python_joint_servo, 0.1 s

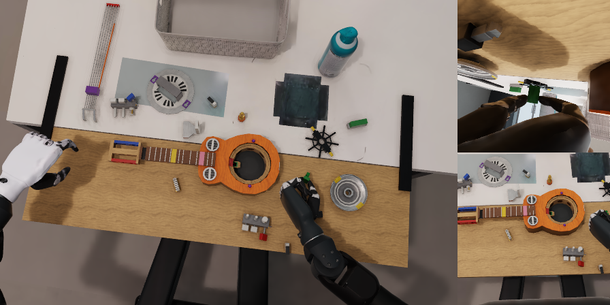R joints -34 -51 60 -17 -114 -6 22, 458 -205 48, 77 -35 -53, 31 94 -17, 13, tips -16 97 166, -15 138 176, -33 104 137, -39 104 115, -53 104 115. L joints -18 50 11 -20 26 0 -51, 406 331 174, 5 -52 -85, 91 -33 25, 41, tips 42 103 149, 42 168 146, 50 116 106, 63 116 91, 86 113 82. Camera 297 -33 1038, 20 3 -98, 14 -99 0
right.servo_j([-0.591, -0.898, 1.044, -0.303, -1.985, -0.098, 0.376])
right.gripper.move(0.013)
right.move_thumb(-0.016, 0.097, 0.166)
right.move_index(-0.015, 0.138, 0.176)
right.move_middle(-0.033, 0.104, 0.137)
right.move_ring(-0.039, 0.104, 0.115)
right.move_little(-0.053, 0.104, 0.115)
left.servo_j([-0.316, 0.878, 0.184, -0.348, 0.445, 0.008, -0.893])
left.gripper.move(0.041)
left.move_thumb(0.042, 0.103, 0.149)
left.move_index(0.042, 0.168, 0.146)
left.move_middle(0.050, 0.116, 0.106)
left.move_ring(0.063, 0.116, 0.091)
left.move_little(0.086, 0.113, 0.082)

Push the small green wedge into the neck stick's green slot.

right.servo_j([-0.628, -0.904, 0.976, -0.380, -1.830, -0.126, 0.464])
right.gripper.move(0.000)
left.gripper.move(0.045)
left.move_thumb(0.042, 0.104, 0.149)
